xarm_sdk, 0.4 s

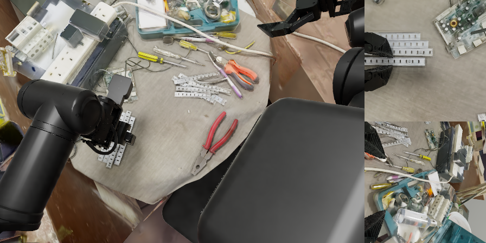R 265 -444 157, 74 30 -60, 37 -93 0, 95. L 375 50 22, 0 0 -100, -95 -33 0, 16. Camera 172 29 779, 12 -16 -98, -81 -59 0
right.set_servo_cartesian([265.4, -444.1, 156.9, 179.7, -53.2, 22.1])
right.set_gripper_position(850)
left.set_servo_cartesian([375.2, 49.8, 21.5, -180.0, 0.3, -70.9])
left.set_gripper_position(140)

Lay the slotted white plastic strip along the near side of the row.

right.set_gripper_position(434)
left.set_servo_cartesian([375.8, 49.9, 21.1, -179.9, 0.3, -71.0])
left.set_gripper_position(274)
